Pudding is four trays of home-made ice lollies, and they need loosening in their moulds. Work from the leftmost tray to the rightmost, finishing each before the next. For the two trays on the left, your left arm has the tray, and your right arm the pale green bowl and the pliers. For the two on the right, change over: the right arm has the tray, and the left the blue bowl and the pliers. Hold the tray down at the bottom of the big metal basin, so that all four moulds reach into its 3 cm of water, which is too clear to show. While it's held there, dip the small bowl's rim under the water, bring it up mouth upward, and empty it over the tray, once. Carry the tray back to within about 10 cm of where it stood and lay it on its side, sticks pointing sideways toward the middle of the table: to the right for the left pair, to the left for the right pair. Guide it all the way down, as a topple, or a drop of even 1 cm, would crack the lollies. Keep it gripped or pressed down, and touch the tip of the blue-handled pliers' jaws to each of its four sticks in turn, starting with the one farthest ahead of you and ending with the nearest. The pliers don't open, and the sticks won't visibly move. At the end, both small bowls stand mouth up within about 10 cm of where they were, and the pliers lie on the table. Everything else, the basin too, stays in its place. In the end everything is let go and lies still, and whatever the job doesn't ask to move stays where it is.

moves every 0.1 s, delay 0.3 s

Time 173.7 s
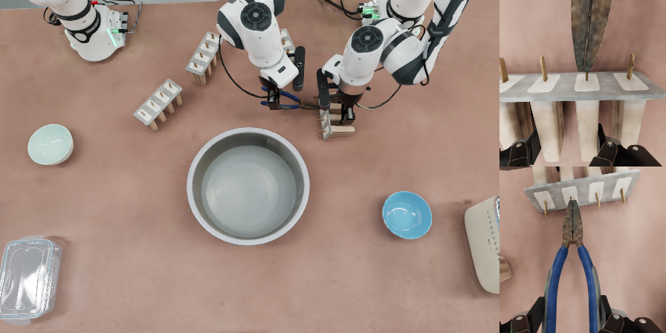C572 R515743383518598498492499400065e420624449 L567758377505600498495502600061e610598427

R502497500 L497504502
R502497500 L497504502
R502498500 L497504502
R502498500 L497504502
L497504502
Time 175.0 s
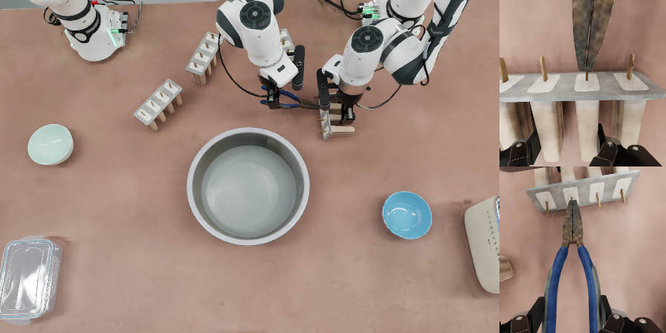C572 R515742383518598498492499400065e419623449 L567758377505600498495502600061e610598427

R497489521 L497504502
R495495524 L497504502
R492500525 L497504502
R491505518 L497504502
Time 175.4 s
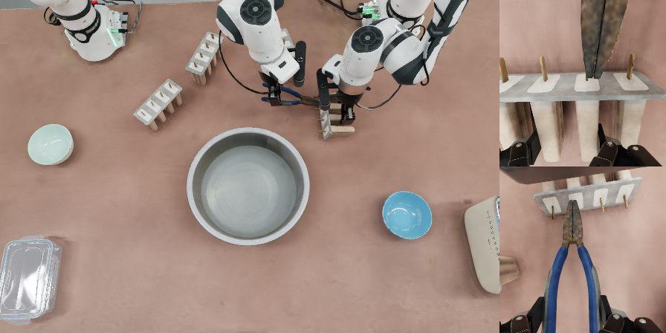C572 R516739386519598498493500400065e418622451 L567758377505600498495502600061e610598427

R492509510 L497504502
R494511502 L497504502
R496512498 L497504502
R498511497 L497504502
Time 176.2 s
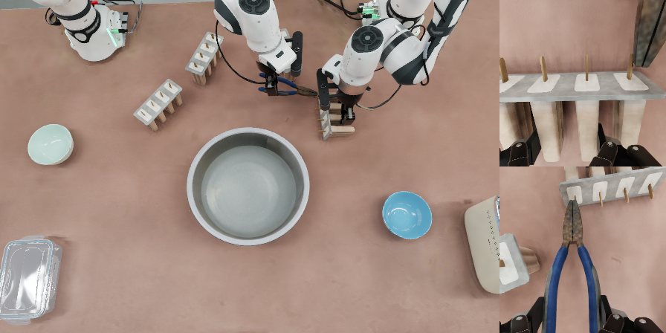C572 R513741394517599500493501400065e417620454 L567758377505600498495502600061e610598427

R503509495 L497504502
R503508495 L497504502
R504508495 L497504502
R504508495 L497504502
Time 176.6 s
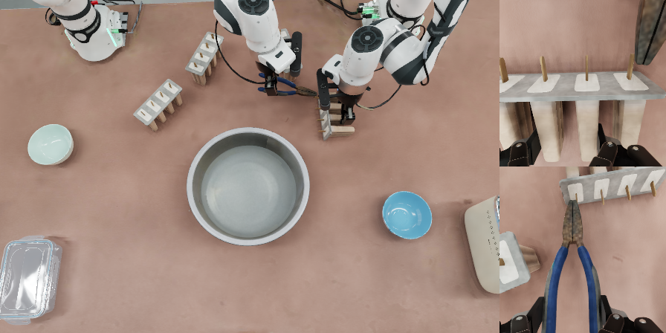C572 R513742394517599500493501400065e417620454 L567758377505600498495502600061e610598427

R503508495 L497504502
R502507496 L497504502
R501504496 L497504502
R501502498 L497504502
L497504502
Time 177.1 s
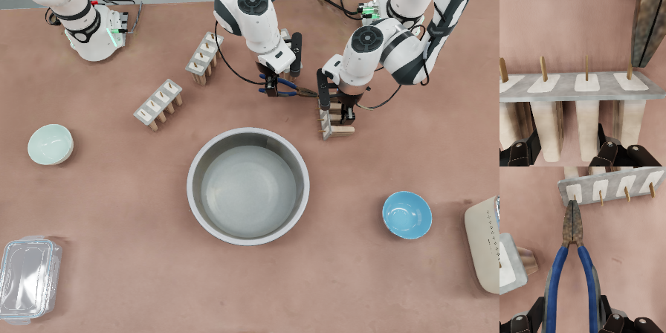C572 R513743393519598498493500400065e417620454 L567758377505600498495502600061e610598427

L497504502
L497504502
R501501498 L497504502
R501501498 L497504502
R500501498 L497504502
L497504502
L497504502
L497504502
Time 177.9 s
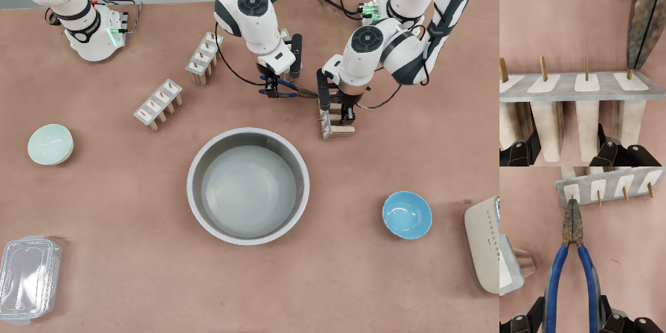C572 R514743393519598498492499400065e417621454 L567758377505600498495502600061e610598427

L497504502
R500499503 L497504502
R500499503 L497504502
R499496503 L497504502
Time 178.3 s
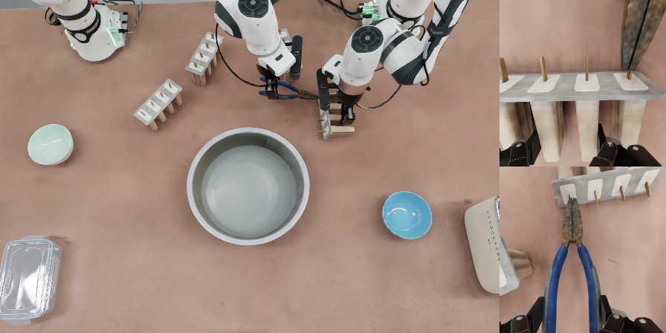C572 R514744392518598498492499400065e418621453 L567758377505600498495502600061e610598427

R499494503 L497504502
R496488502 L498503502
R493482500502499501490 L498503501
R482475493504498502490 L499502501500500500514
R471468487506497503490 L500501500500500500512
R454465477510494503490 L500501500500500500512
R440464470514490503490 L500500499500500500507
R426466465517486501490
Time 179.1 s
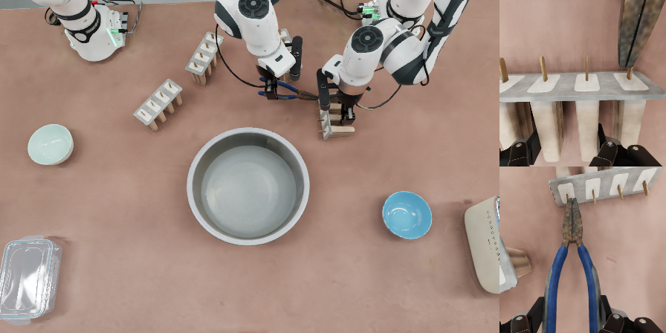C572 R512742391517599499491500400065e417620452 L567758377505600498495502600063e610598427

R417468464518484499490 L499498499
R412471468518481495490 L500493500499500499500
R411474474517479491490e451469459 L500489500499500498500
R413480479515478487490e450472463 L501480500498500496500
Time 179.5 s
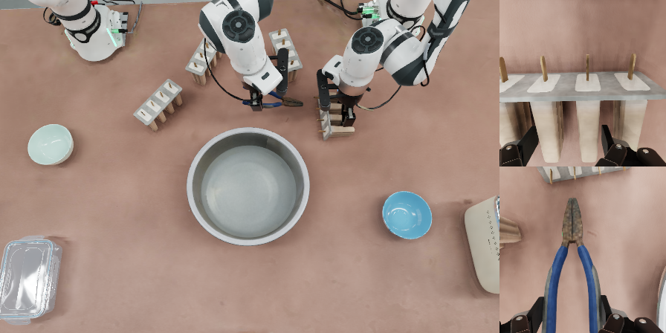C572 R495735376512598514500514401065e412615442 L567758377504600498495502600073e610598427

R415484483514477484490 L501471500497500494500
R418491484510478481490 L506459500495501493500
R421497483507479479490 L512450500494502492500
R429508480502483479490 L518446501494502492500
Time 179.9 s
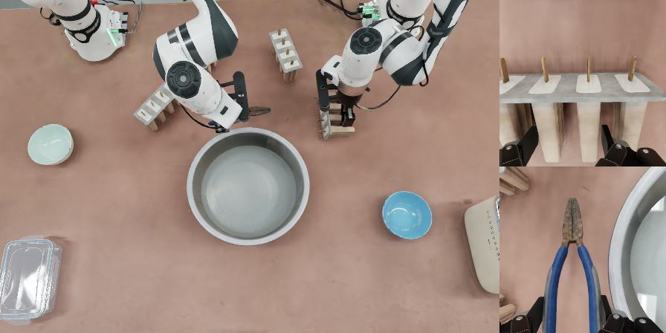C572 R472732364514595529518527405065e404611431 L567757377506600499494501600073e610598428

R437517477498486478490 L523447502493502492500
R449528472492491481490 L522457505494502493500
R457537466488495484490 L520468507495501495500
R468544464486499488490e496511476 L516480508497501497500
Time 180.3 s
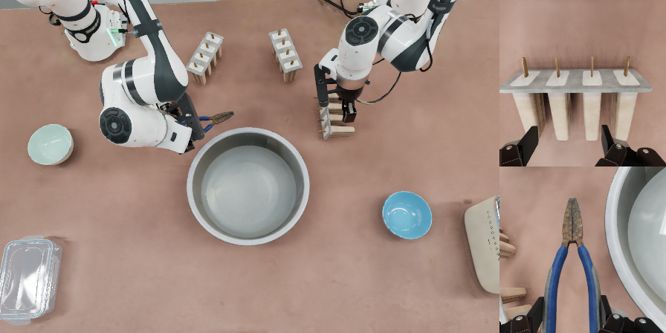C572 R446734352522590538540527413065e397609420 L567747376511599498494503600073e608595440

R476547465485500491490e501515475 L512489508
R486544474488501494490 L510494508
R491539482491501496490 L508496508
R497531491494500497490 L508496508
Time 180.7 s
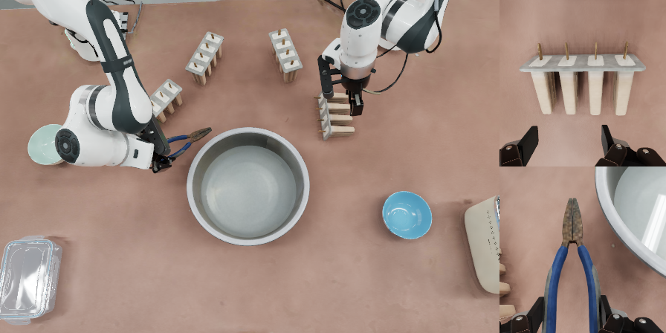C572 R431745339535589529547511412065e394611413 L571738375516598493495508600073e607593453

R502524496496499497490 L507496507
R504517498497499497490 L507495506
R504512498498499498490 L505495503
R503507498498499498490 L503495502
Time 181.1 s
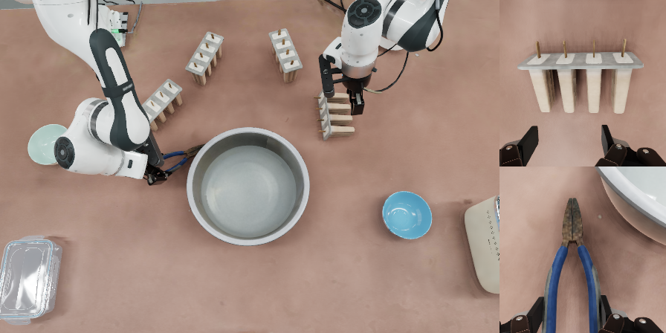C572 R427758334538590521545502411065e397617407 L571738376516599494495506600073e607593455

R503503498498499498490 L501497501
R503501498498499497490
R502500498498499497490
R502500499498499497490 L498502500
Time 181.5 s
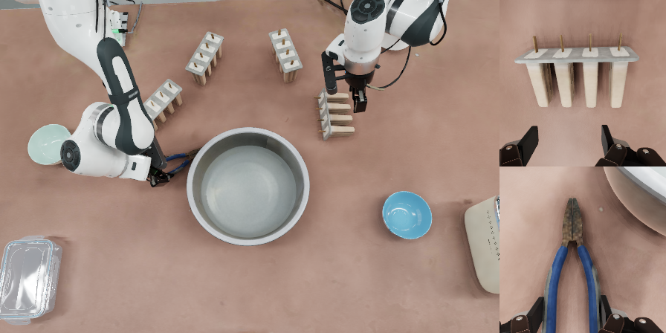C572 R428762334537590521546502411065e398619405 L573737377517598493496508600073e607593458

L498502500
R502500499 L498502500
L498502499
L498502499
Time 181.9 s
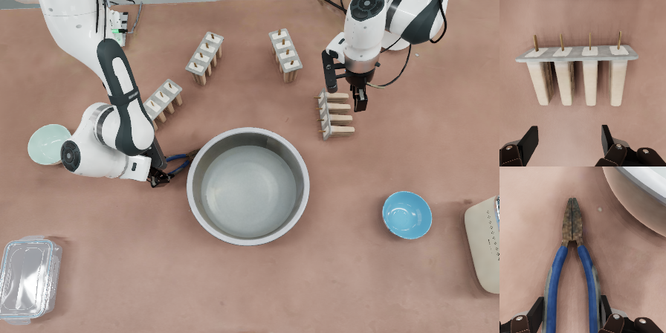C572 R428762333538590521546502411065e398620405 L573736377517598492496509600073e607593460

L498502499
R500499502 L498502499
R500499502 L498502499
R500499502 L498502499
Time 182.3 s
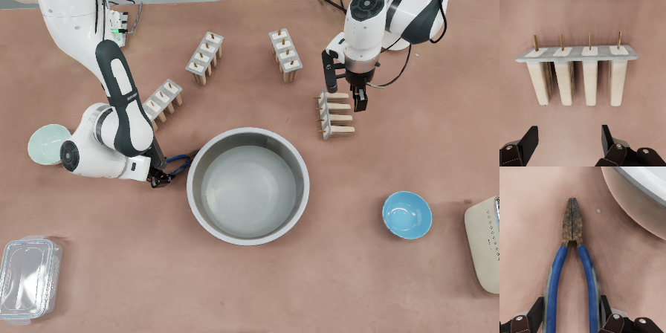C572 R428762333540590520546499411065e398620405 L573736377517598492496509600073e607593459

R499499502 L498502499
R499499502 L498501499
R499499502 L498501498
R499499502 L498500498
R499499502 L499500498
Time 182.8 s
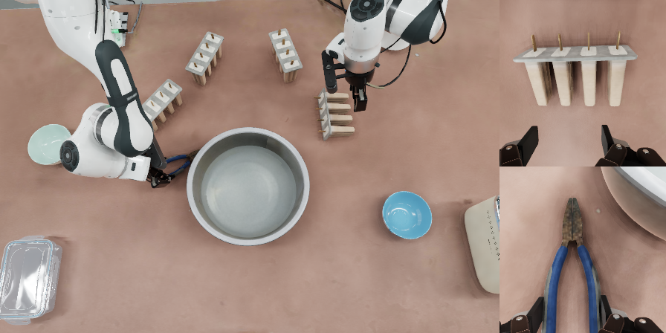C572 R429762333540590520546499411065e398620405 L573737378517598493496508600073e607593459

R499499502
R499499502
R499499502 L502500499
R499499502
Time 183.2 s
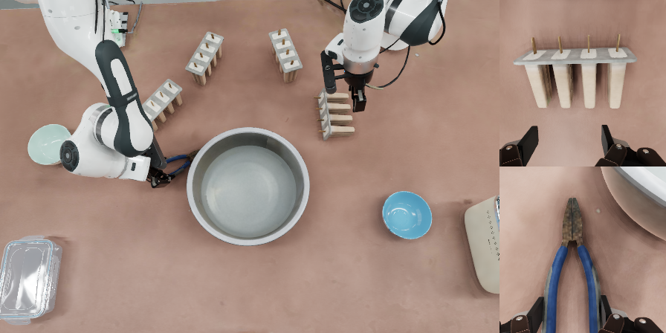C572 R429762333540590520546499411065e398620405 L572737377517598493496508600073e607593458

R499499502
R500499502
hold
hold
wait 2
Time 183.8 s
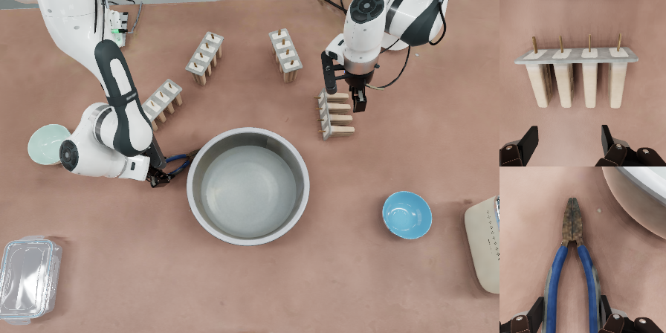C572 R428762333540589520546499411065e398620405 L573737377517598493496508600073e607593458

R501498500500500500519 L498499499500503499500
R501497500500500500519 L496498499501505498500
R501497500500500500519 L489496499505513496500
R500497500500500501509 L482495498508521493500
R499496500 L470492498513531491500
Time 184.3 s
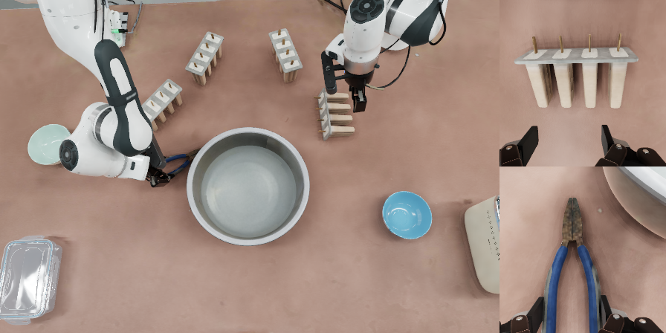C572 R428762333540589520546499411070e398619405 L573737377517598493496508600073e607593458

R497495501 L460491499517538489500
R493489500 L450490501521544489500
R489484499501501502500 L443489503523547490500
R477479495502503501460 L436490507526548491500
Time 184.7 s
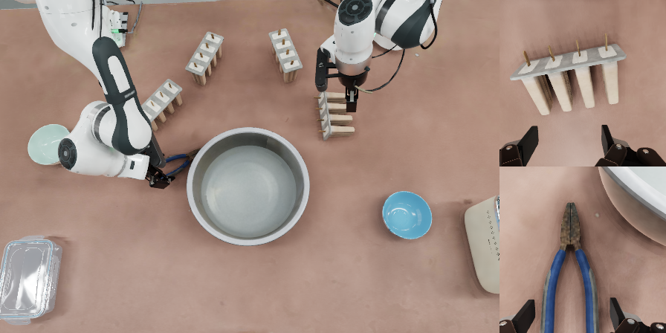C572 R429760333541589519546498411084e397618405 L568734377522598496517500599073e606593454

R467475493503506500460 L433490510527549492500
R452475490505511498460 L429491514529549494500
R440477489506514495469 L426492517529549496500
R428478490507517493484 L425494523530548498500
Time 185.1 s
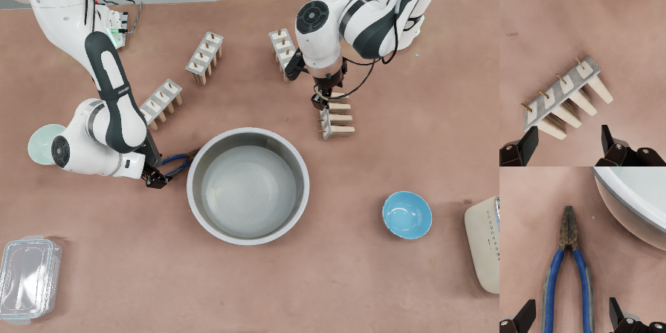C572 R426755330542589517544496410066e394616406 L551729378533594506563473573073e604596437

R421478490507519492492 L425495527531548499500
R418476494506520490500 L428499533531548499500
R418474497506521490500e454485498 L431501537531548500500e450553455
R420472503505522489500e453483503 L438506542531548500500e448554464
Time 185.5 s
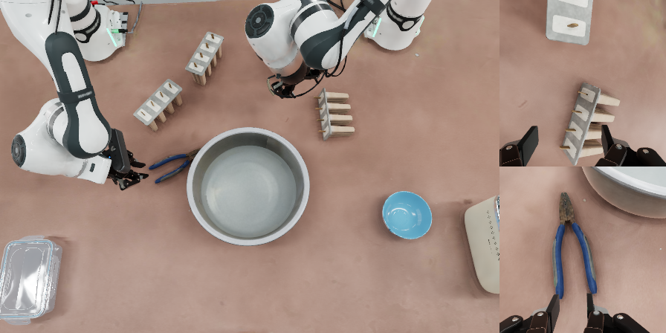C572 R407749326549586513529498404035e385612405 L530726385540591515588458524073e597605420

R421470508505523489500 L444509546531548500500
R421469515505524490500 L456514548531547499500
R421470520505524490500 L465518549532547498500
R422473525506526491500 L478523548532545497500
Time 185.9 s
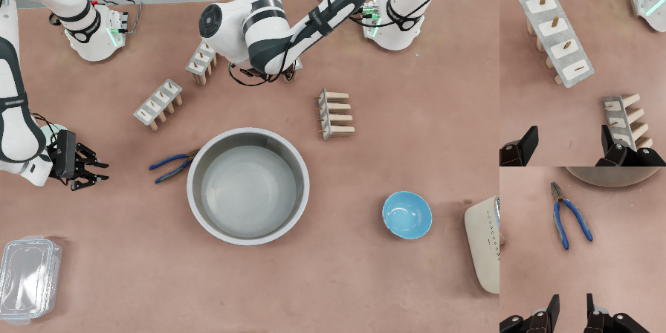C572 R384743324558582506510501400035e374608404 L513726395546586521588460473073e587616409

R423475529507529491500 L486526547532544496500
R425482531507532491500 L494525540528538496500
R427486532507535490500 L498522534524533496500
R435494529506536490500 L500515524517524497500
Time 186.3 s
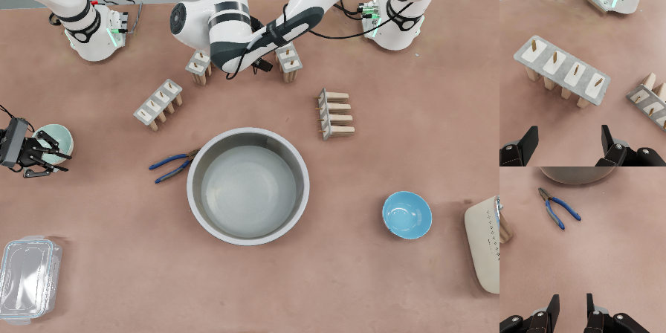C572 R358736329565576493484504401035e362604408 L504731410557579524563477426073e574630405

R441499524505536490500e474494516 L500508515512517498500e488528495
R451506517504534491500e480498507 L499501507506511499500e494521493
R457511510503532493500 L498497503504507499500
R465512504502527495500 L499497502502504500500
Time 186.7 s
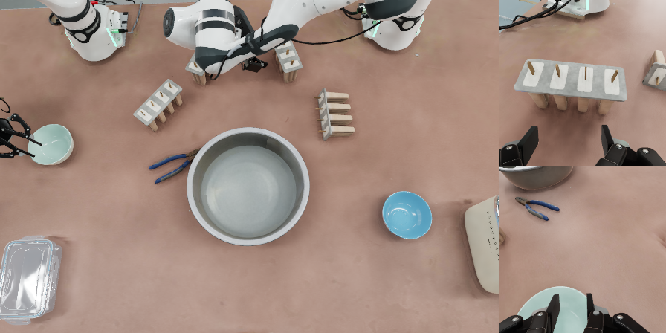C572 R336734339565572475453512412035e353600413 L504739420566571524538496407073e566641404

R471513501503522496500 L500498501501503500500
R477511499503516497500 L500498501501503500500e501512493
R479510497503512498500 L500498501500504500500e501514492
R482509496503508499500 L500499503
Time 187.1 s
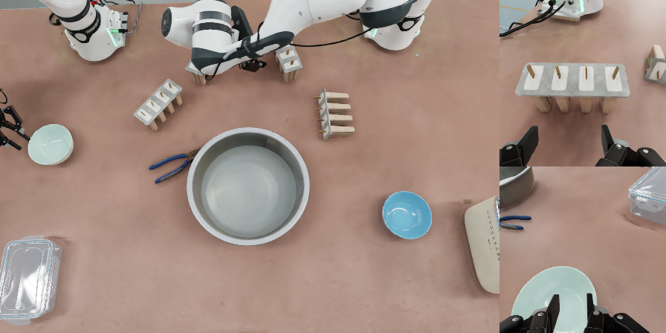C572 R325737344560566455429518432035e348600415 L503739421567570524533500406073e565645402

R484509496503505500500 L499501504
R486508495504503501500 L500502503
R487508495504503501500
R487508495504503501500
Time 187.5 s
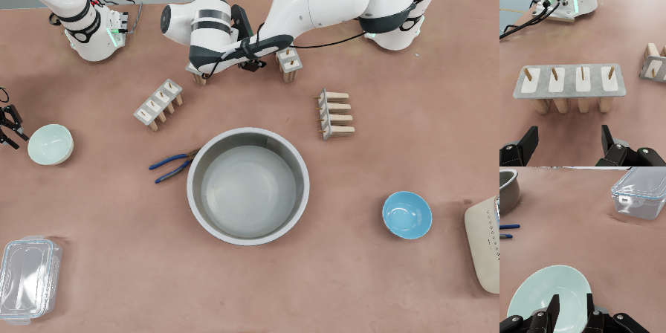C572 R323738345558564450424519438035e347600415 L503739421568570521529501404073e566647401

R487508495503503501500 L500498500
R487507495503502501500 L500498499
R490506496
R493504496
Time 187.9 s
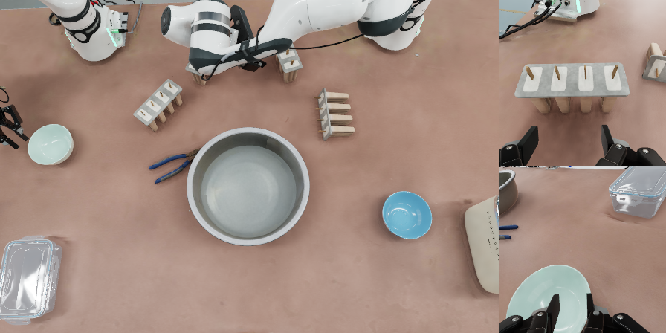C572 R323738344557565450423520439035e347600414 L503739421568570522530500405073e566649400

R497501497
hold
R502497500
R502496501
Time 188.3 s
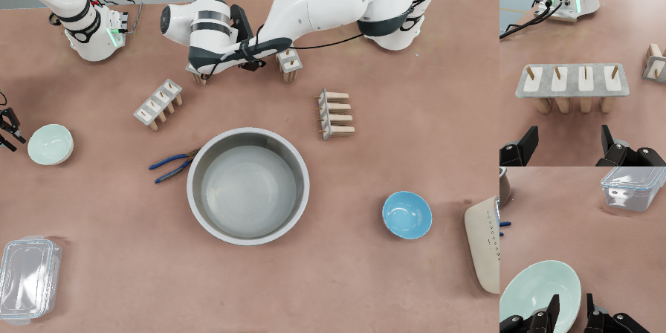C572 R319741343555567451422521441035e347602411 L503739421568570521530500405073e566649400

R502496501
R502496501
R502497501
R502497501
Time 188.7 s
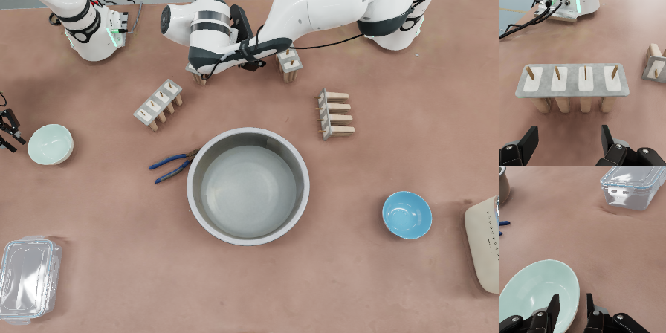C572 R319741343556567451422521441035e348602410 L503739421568570521530500405073e566649400

R501497501
R501497501
R501497501
R501497501
R501497501
R501497501
R501497501
R502498501
R502498501
R502499501
hold
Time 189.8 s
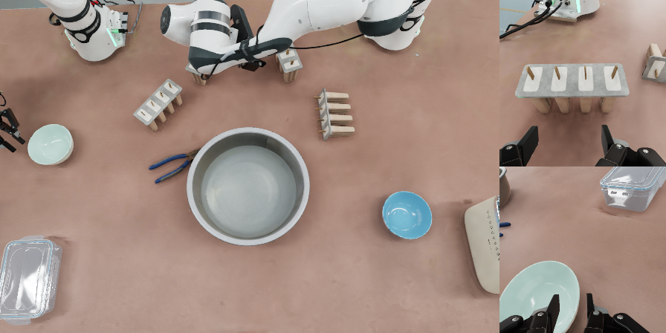C572 R319740343556566450422521441035e347602411 L503739421568570521530500405073e566649400

hold
hold
hold
hold
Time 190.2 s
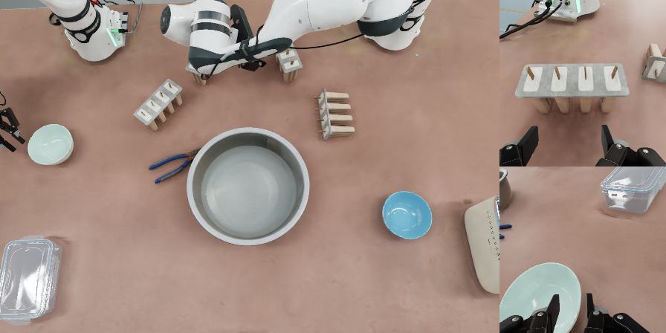C572 R320739343556566450422521441035e347602411 L503739421568570521530500405073e566649400

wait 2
R501504500 L503502501
R502506499 L504504502
R505512496 L510509504
R507518492 L514513505e511506487
R510525489 L519520506e516508482
R510532487 L522524509
R509537488 L522527513502498502500
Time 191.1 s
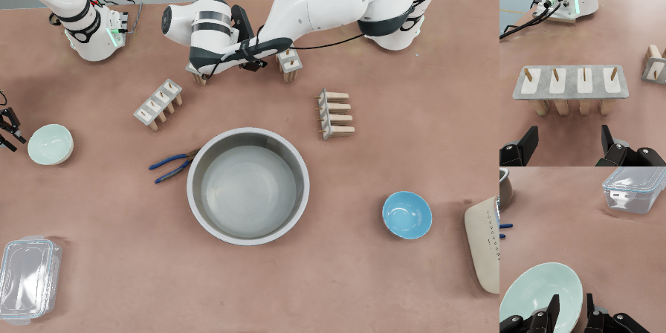C572 R321740343556566450423521440035e347602411 L505740421569569521529499404073e566648400

R507539489 L522528515502498502500
R503536489 L519526515502498502500
R500533489 L516524515502498502500
R498527489 L513522514502498503500e515517483
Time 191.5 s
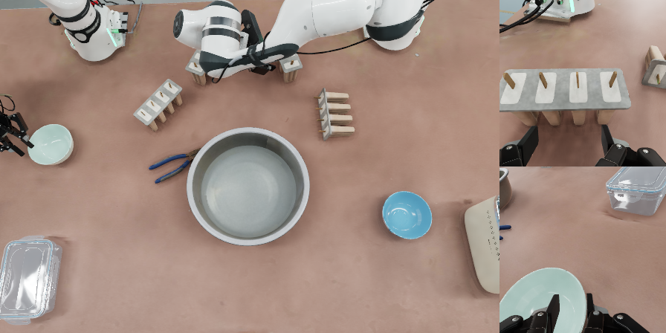C572 R325744340557565449423520440035e349604408 L512746422570569519528498404073e570648396

R497522491 L511521513501497503500e514518483
R496518492 L508518513502497502500
R495514493 L506516514502497502500
R495513493 L502512512502497502500
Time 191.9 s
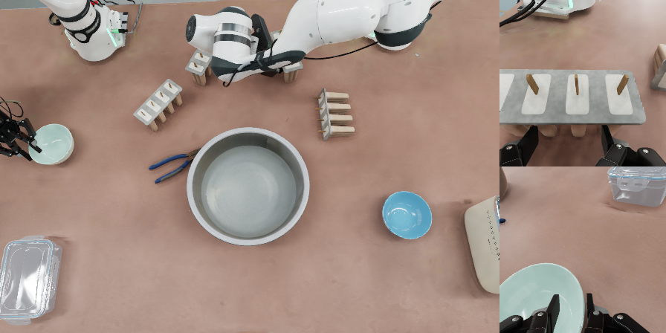C572 R327750339556566451423520440035e351607402 L519752423570569518528498404073e574649393

R496512494 L500510511502498503500
R496512494 L497507510502498503500
R496513496 L495505509502497503500
R496512499 L494504509502497503500
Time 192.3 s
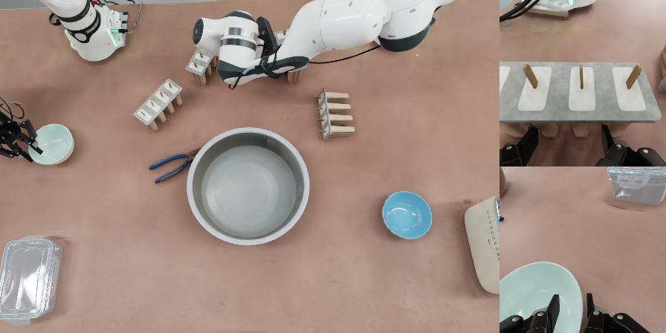C572 R327750338556567451423520440035e351608401 L523755425570568519528498404073e576651391

R498509500 L494503509502497503500
R499504501 L494503509502497503500
L494503509502497502500
R501496500 L494503508502498502500
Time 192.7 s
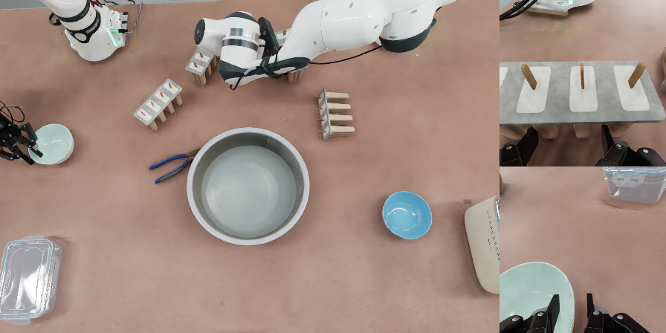C572 R326753337556566450422521440035e351610398 L523756425570569519528498404073e577651391

R501495500 L496503506
R501495500 L497503504
R501495500 L499501502
R501495500 L499500500
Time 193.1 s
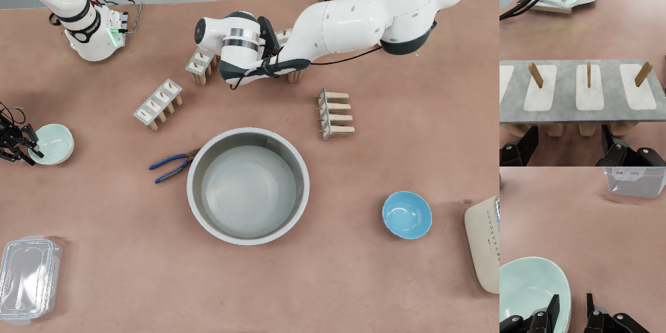C572 R326755337556567451423521440035e351612396 L522756426569570520529499404073e578653390

R501495500 L499499498
R501495500 L499499498
R501495500 L499499498
R501496501 L499499498
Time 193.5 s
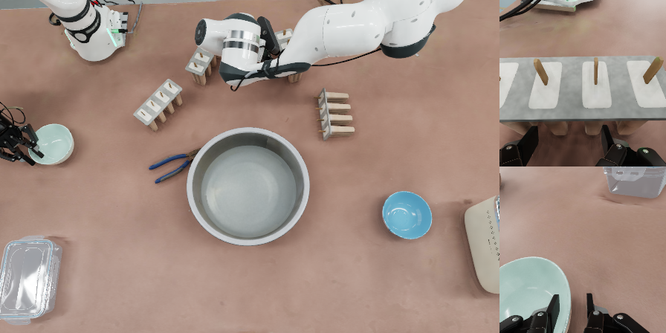C572 R326755337556567451423521440035e351612396 L522757428568570522530501405073e578654389

R501497502 L499499498
R501499503 L499499498
R501500503 L499499498
R501501503 L499499498
R500501502 L499499498
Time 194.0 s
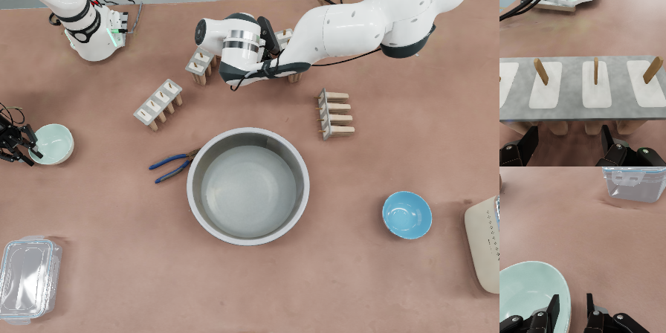C572 R326753337556566450422521440035e351611397 L522757428568570522530501405073e578654389

L500499498
hold
hold
hold
